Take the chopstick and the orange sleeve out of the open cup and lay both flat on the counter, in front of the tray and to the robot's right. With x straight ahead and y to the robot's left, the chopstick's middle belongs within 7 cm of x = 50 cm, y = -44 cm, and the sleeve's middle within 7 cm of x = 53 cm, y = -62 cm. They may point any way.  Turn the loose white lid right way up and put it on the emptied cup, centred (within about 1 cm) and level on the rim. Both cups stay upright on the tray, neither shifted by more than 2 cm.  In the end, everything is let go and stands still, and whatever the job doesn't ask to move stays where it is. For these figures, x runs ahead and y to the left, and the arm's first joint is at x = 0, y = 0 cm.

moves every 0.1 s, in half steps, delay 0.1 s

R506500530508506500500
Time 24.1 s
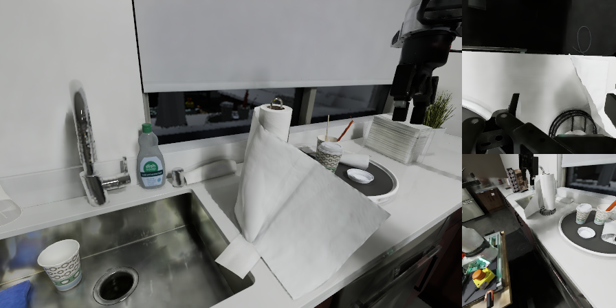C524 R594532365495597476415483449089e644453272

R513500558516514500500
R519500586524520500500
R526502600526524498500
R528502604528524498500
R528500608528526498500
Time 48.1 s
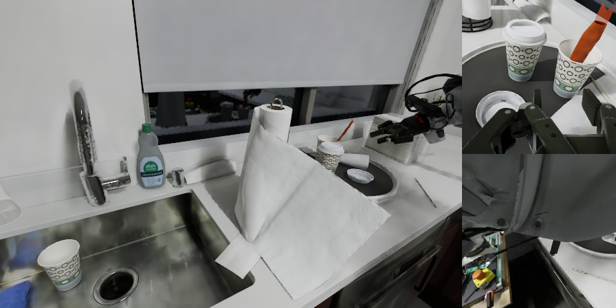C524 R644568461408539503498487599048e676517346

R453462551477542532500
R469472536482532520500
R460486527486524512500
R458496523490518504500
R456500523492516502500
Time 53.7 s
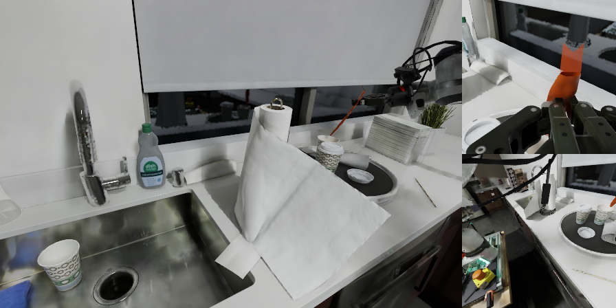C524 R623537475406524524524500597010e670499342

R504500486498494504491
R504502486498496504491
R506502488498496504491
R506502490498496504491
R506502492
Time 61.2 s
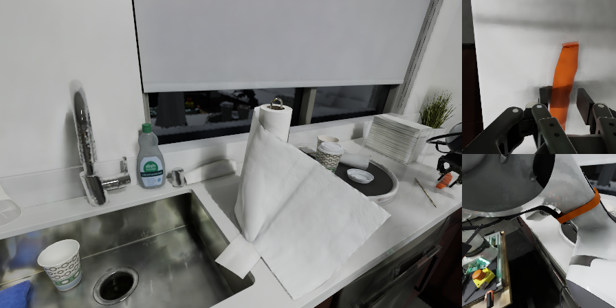C524 R721607446512591539443474578037e672488334

R496500496
R496500496
R496500494
R496500494
R496500494
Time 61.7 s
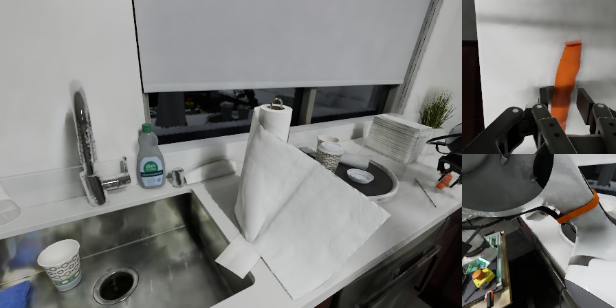C524 R721607446513591540442475577037e671488334

R496500494
R496500494
R496500494
R496500496
R498500498
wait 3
R496474494
R494448488
R468420491498492506500
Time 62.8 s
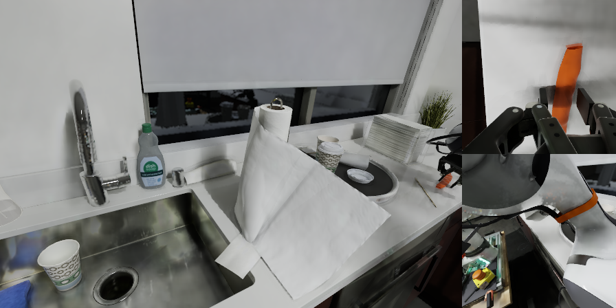C524 R721607445513591539442475577037e671486333

R444396495498484510500
R420406505500476516493
R410428509500472518493
R414454511500472518495
R418470513500472518500
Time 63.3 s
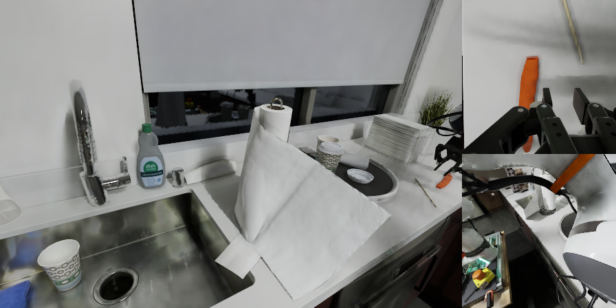C524 R708594445501592539435471571030e669479327

R418478517500472518500
R424478519500474516500
R424472515500472518493
R424468513502472518493
R432466513502474518495
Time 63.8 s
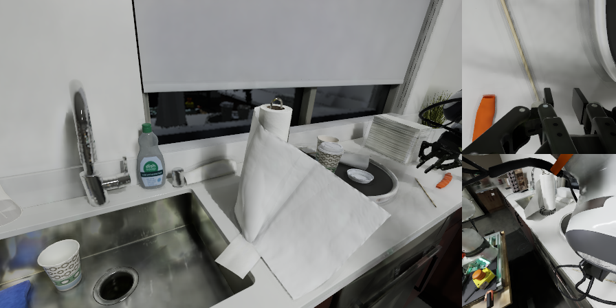C524 R689593445483592535427464558025e670477325

R434466507502474518500
R432466501502474518500
R436466497502474518500
R436466489502474518500
R434466483502474518500
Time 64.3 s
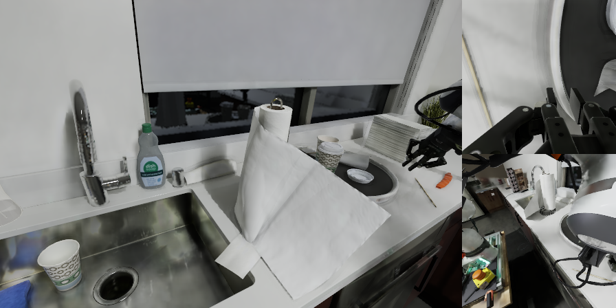C524 R672591443466589528422456545022e670476323

R438466479502476518500
R434474475502476516500
R434480475502478516500e494490492
R438484477502480514500e492492496
R460486487502486510500
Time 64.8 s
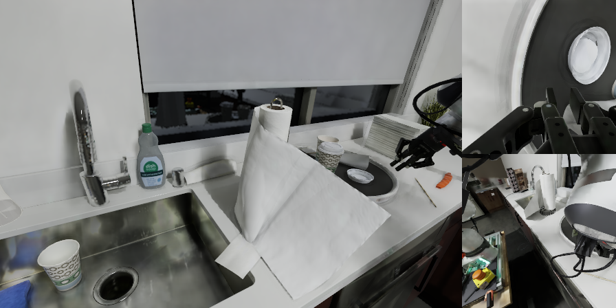C524 R655589437450584520422446531022e671475322

R472496500502492504500
R482504510
R486510516
R490514522504500500500
R496514526
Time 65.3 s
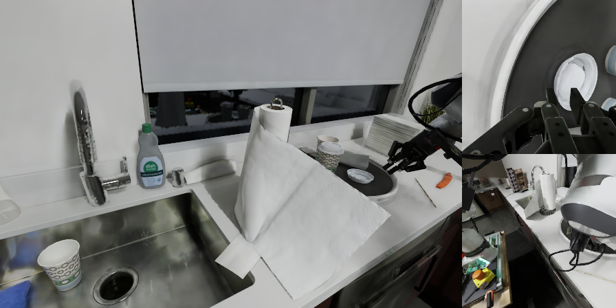C524 R647591434446583515422444526022e670475323

R500514530506504500500
R505512534508504500500
R505512534508504498500
R503510534508504498500
R503508534506506498500
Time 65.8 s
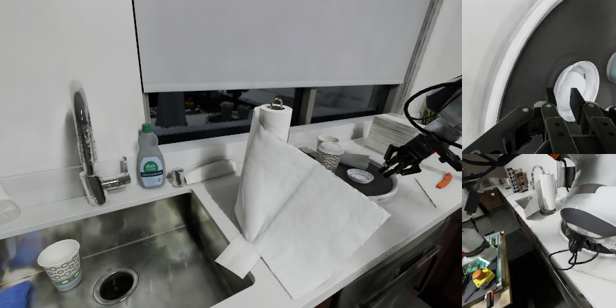C524 R644595433445582514422443525022e670477324

R507504534506506498500
R513500534506506498500
R517496534506506498500
R517494534506506498500
R517494534506506498500
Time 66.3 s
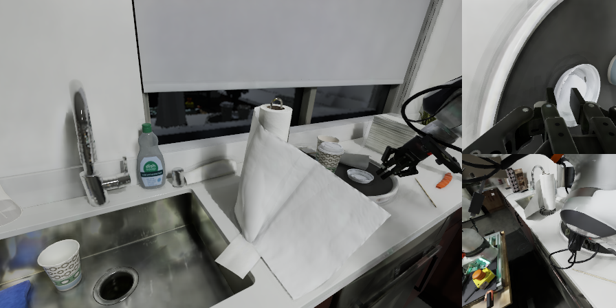C524 R643596433444582513422443525022e670477325

R517494534506506498500
R514494530506506500500
R510496524
R506498514
R502500508
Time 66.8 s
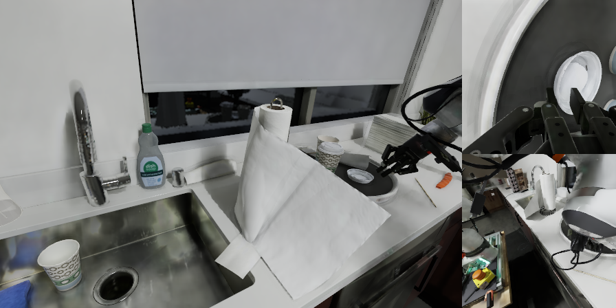C524 R645595437446582517422443525022e670478326

hold
hold
hold
R500498496
R500498496
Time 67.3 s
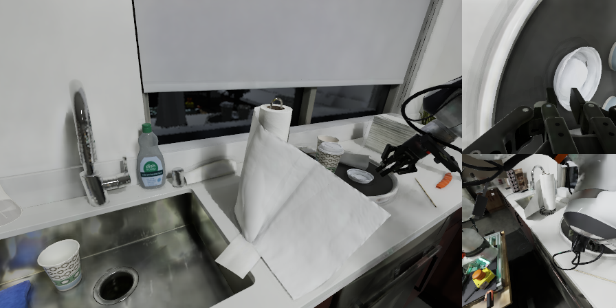C524 R645595438445582518422442525022e671479326

R500500496
R500500496
R500500496
R500500496
R500500496
R492510498
R488518498
R482524500
R484526502
R484526504
R486524504
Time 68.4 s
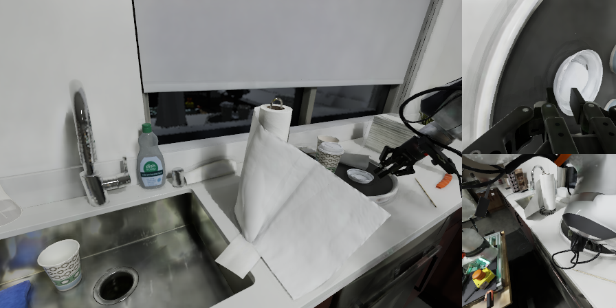C524 R643597438444581518423442525022e671480327

R486524506
R486522506
R488520506
R492516506
R494510504
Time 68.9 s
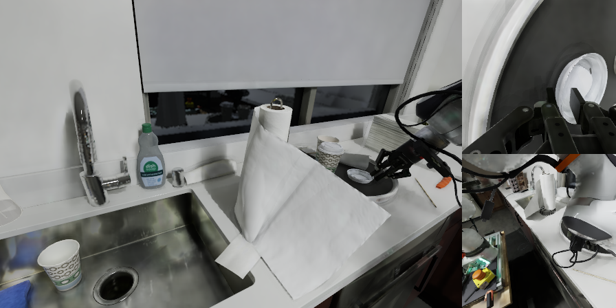C524 R641600438444581518423442526022e671481328

R496508504
R498506504
R498506504
R498506504
R500506502
R502504502
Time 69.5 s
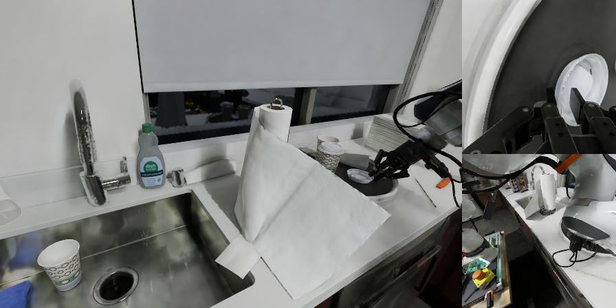C524 R640601438445581518423442525022e671482329

R504502502
R506502502
R504500502
hold
hold
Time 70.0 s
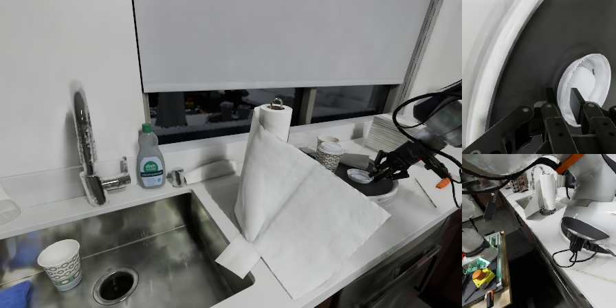C524 R640602439445582518422442525022e671482329

hold
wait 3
R500500498498500500478
R500500498498500500478
R500500498498500500482
R500500498500498500493
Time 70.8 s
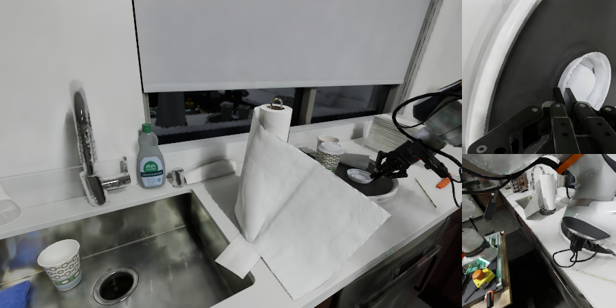C524 R640602439446582518422443526006e671482329

hold
hold
hold
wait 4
R498474500502500510497
R498450500506500518497
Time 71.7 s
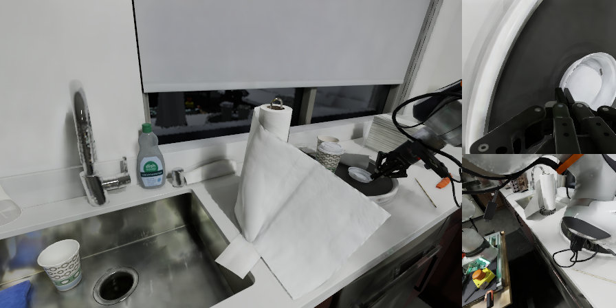C524 R640602439445582517422443525003e671482329

R494434500511500534497
R490426496517502544497
R486434494519502552497
R482446492519502554497
R476460490519502556497
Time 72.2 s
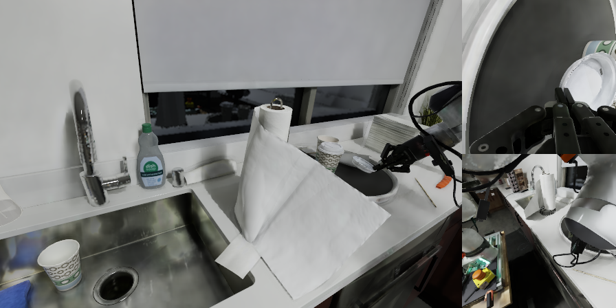C524 R639592439430568521435427521003e677482326

R472466490519502556497
R470466494521504556497
R470462496521504556497
R472458498521504556497
R476456498521506558497
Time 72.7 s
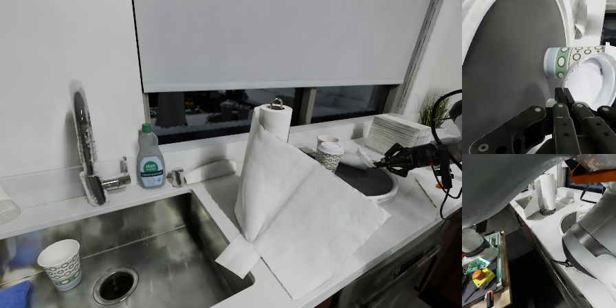C524 R635587436412540526462408513003e689489323

R484462504517506542497
R492470510512506528497e528530496
R496474514508506516497
R496474514504506508497
R496478512504504504497
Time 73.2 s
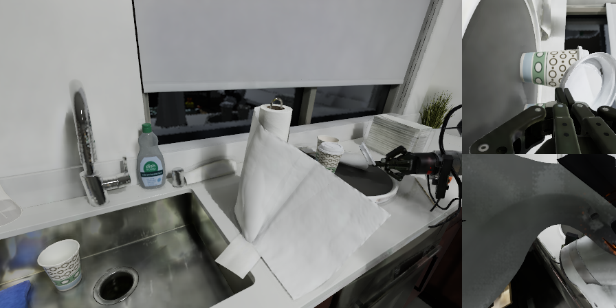C524 R633584435406519528482402507003e696497322

R496480510504504504497
R498484506
R500492502
R502496498
R502500496
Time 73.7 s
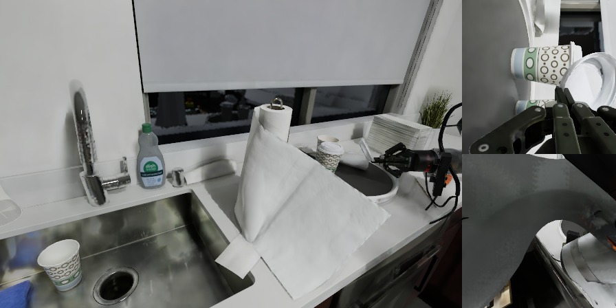C524 R632582437406517530484401505003e696497322

R502500496
R502500496
R500500496
R500500496
R498500496
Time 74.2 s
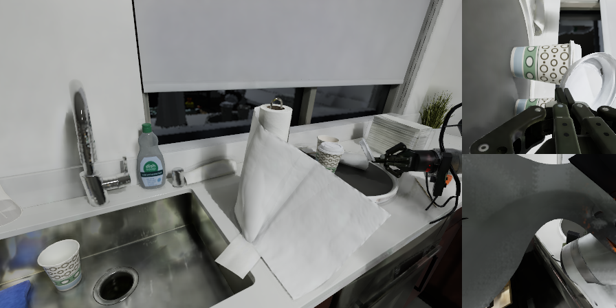C524 R633582437406517530484401505003e696497322

R498500494
R498500496
hold
hold
hold
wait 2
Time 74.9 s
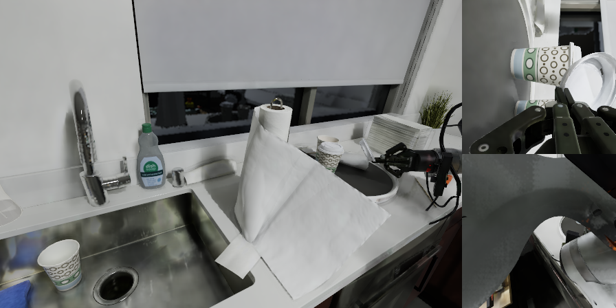C524 R633581436406517530484401505003e696496322

hold
R500502500456508513497
R500502500414516525497
R502502500381522536497
R502504500367522540497
R498504500359522542497
R496504500357522544497
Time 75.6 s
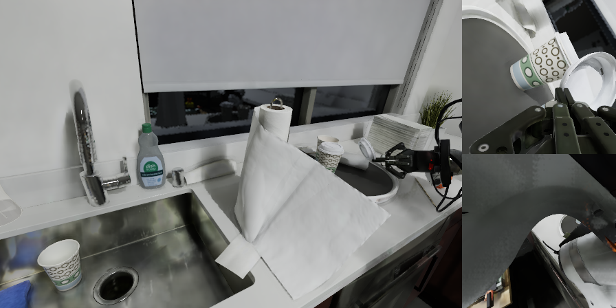C524 R633581436406516532506419559003e694495323

R496502500355522544497
R496502500355522544497e454478525
R498502500355522546497e454480523
R498502502355522546497
R496502504355522546497
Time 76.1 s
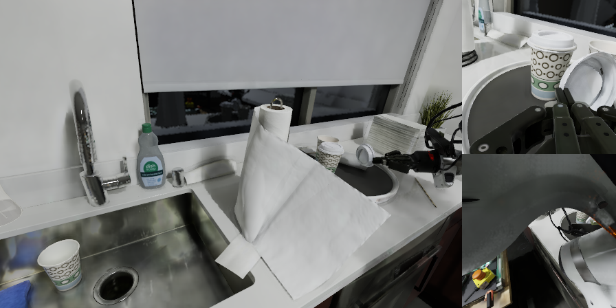C524 R633581436406516532532501595003e689491325

R496502504355522546497
R496502504353522546497
R496504504353522546497
R496504504353522546497
R494504506353524548497
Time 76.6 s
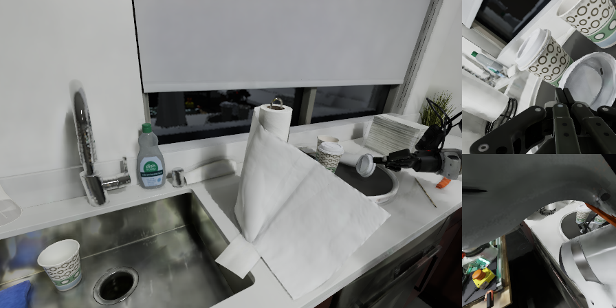C524 R633581435407517532531582548003e685489326

R494506506397514542497
R494510506443506535497
R496514506474500526497
R496520508488498522497e510546528
R496522510494498518514
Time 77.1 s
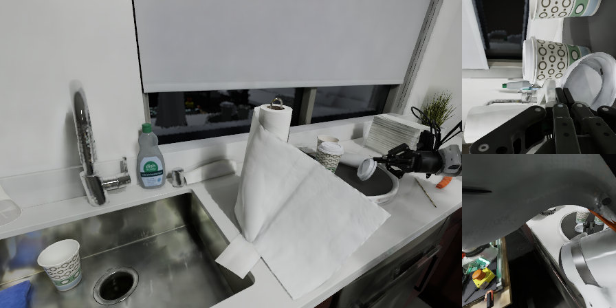C524 R633580435406512532513599500003e684489327

R496520512496498512512
R494518514496496508510
R492514514498496504500
R492512512498496504500
R492514512
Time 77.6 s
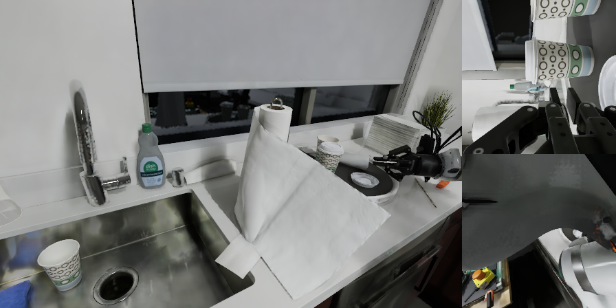C524 R633581435406508532508600499015e685492329

R494514510
R498512508
R500508504
hold
R518510492494500484500
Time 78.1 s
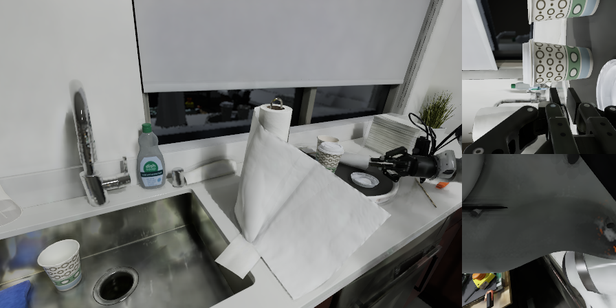C524 R632583437405506531506600498015e684494331

R530518486489498468500
R540528481485498454500
R542530479485498446500
R532524479483500442519
R522520478483500440519
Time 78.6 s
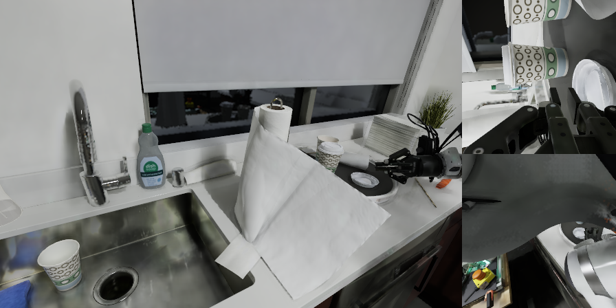C524 R639588437407523530521597492017e682491330

R512518474483500442531
R508518472483500442521
R510520470483500444522
R511522468483500444512
R517522468485500450512
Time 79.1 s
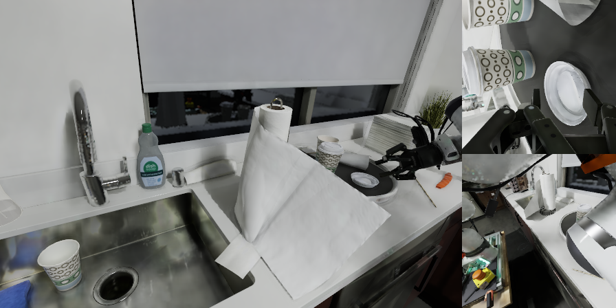C524 R641591437419553525550585483054e672482329

R521518468487502454500
R521514468491502464500
R523512468493502468500
R527510468494502470500
R530508470494500470500
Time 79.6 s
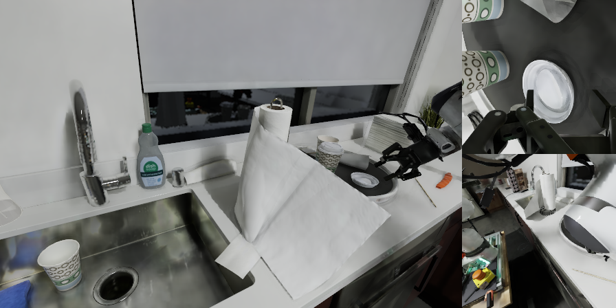C524 R643594436432571521567571478062e665478328

R522504472496500476500
R514500476498500484500e472476484
R510500476500500488500e476478484
R508500476500502490500
R502498478500502494500
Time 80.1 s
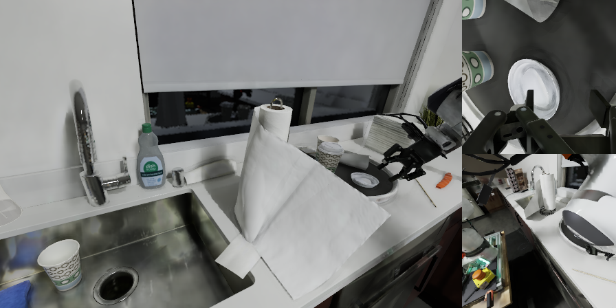C524 R646596435439577518573564476062e662476327

R502496478
R502496482
R502496486
R500498492
hold
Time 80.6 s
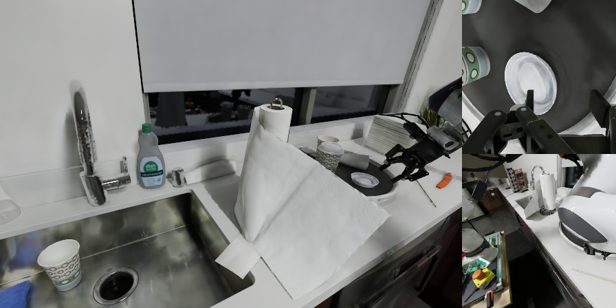C524 R646595432441579518575562475062e660474326

hold
R498502506
R498502506
R498502506
R498502506
R500502506
R500502506
R500502506
R494508504500498498460
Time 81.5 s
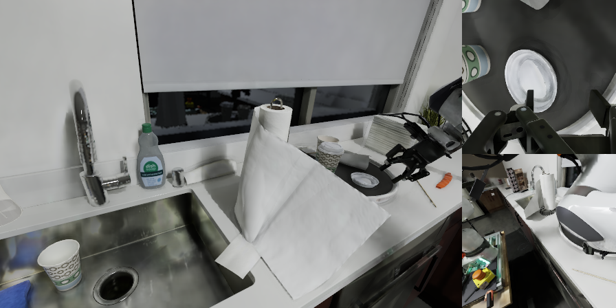C524 R646595431441579519575562475062e660474325

R486512504500498494460
R478520502498498492463
R476524500498498492474
R480526496496500492484
R488524494496500494494
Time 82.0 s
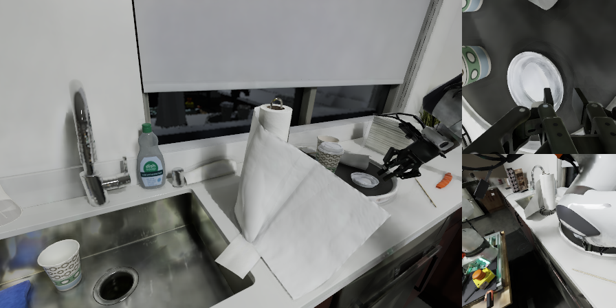C524 R642596433443580519577560477024e658474326

R492522494494502496500
R496522494496502496500e484506510
R496522496e484508512
R492522498
R494516500
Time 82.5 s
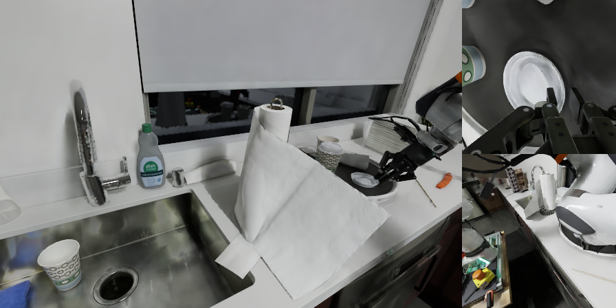C524 R640600432445581518578558476021e656475328

R498512498
R502508498
R504506498
R504504498
R502504498
R502504498
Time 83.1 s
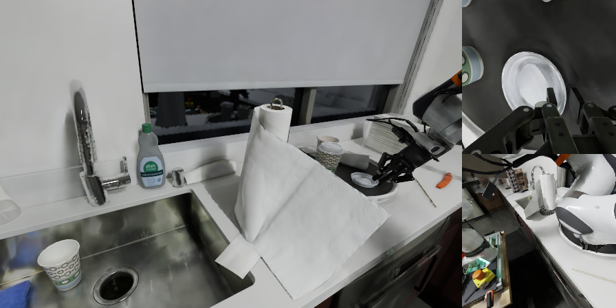C524 R640601432445582518578558475021e655475328

hold
hold
hold
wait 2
R498502502498500502490
R496506502498500502490
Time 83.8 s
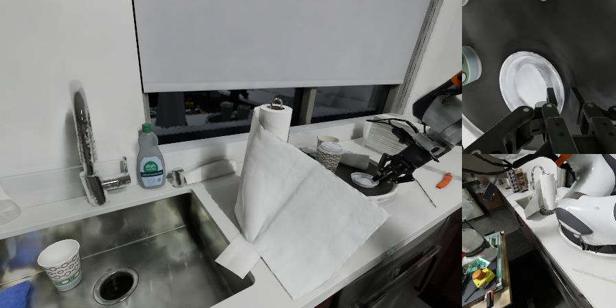C524 R640602432445582518578557475020e655476329

R494506502498500502492
R494506502
R496502504
R498500506
R498500506
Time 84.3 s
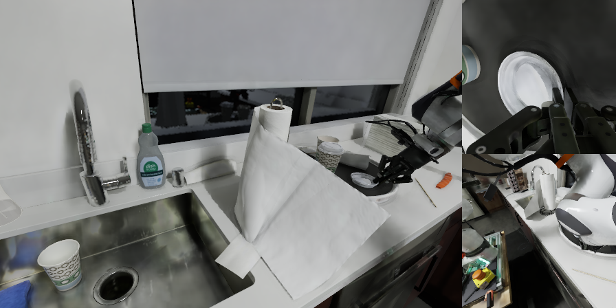C524 R639603432445582518578558475010e655476329

R498500504
R498500504
R498500504
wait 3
R498500498500500500491
R498500498500500500491
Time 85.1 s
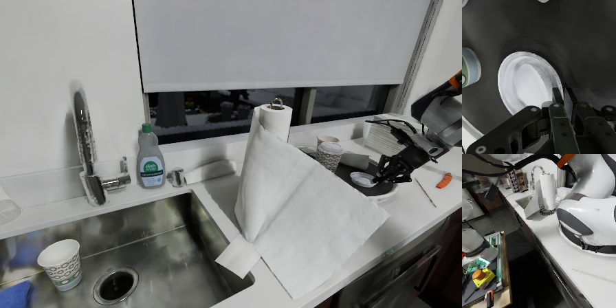C524 R639603433445582518578558475008e655476329

R500500496500500500493
R500502494500500500494
R500502494500500500494
R500502494
R500502494
R500502494
R500502494
R500478494502498508495
R500452496506498518495
R496434498511498532495
